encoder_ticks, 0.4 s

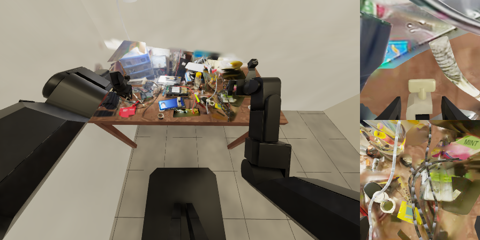R joints -18 10 -4 -104 -11 2 78, 611 -267 182, 71 0 -71, 1 -100 1, 99. L joints 64 -18 -43 0 39 -26 -60, 705 383 17, 5 -1 -100, -15 -99 0, 38. Torso joints 62. Base. Camera 216 27 545, 50 0 -87, 0 -100 0
1838,2160,2004,862,1928,2069,2937,99,2781,1843,1563,2050,2489,1756,1361,38,62,0,0,2048

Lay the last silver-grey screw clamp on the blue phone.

1838,2160,2004,862,1928,2069,2927,99,2781,1843,1563,2050,2489,1757,1364,0,62,0,0,2048
